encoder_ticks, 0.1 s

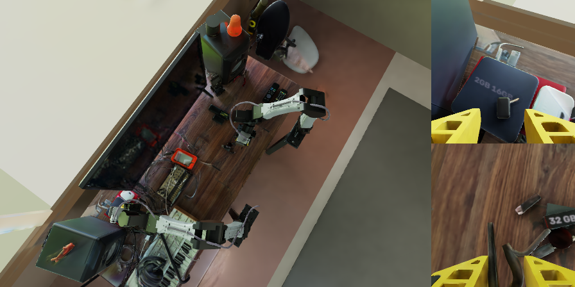R joints 31 101 55 -31 -35 -65, 238 -55 55, -13 60 -79, 98 19 -2, 25. L joints 25 119 91 -9 1 0, 530 562 157, 73 34 -60, 42 -91 0, 32. Camera 221 236 1251, 11 -17 -98, -83 -55 0
2396,3202,2678,1700,1644,1307,25,2335,3406,3085,1949,2058,2050,32

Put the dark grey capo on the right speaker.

2374,3169,2710,1652,1624,1269,0,2336,3410,3086,1949,2062,2052,32
